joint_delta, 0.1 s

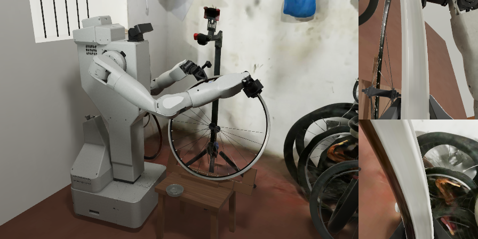R joints -61 -5 40 58 16 4 65, 783 178 863, 21 80 -56, 74 24 63, 20. L joints -16 44 21 -140 119 37 -32, 453 249 906, 78 -57 -26, -23 -65 73, 23. Camera 992 -1639 1353, -34 88 -34, 93 36 0

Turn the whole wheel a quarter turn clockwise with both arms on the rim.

R489506490446493494498494 L591562453541581461453493
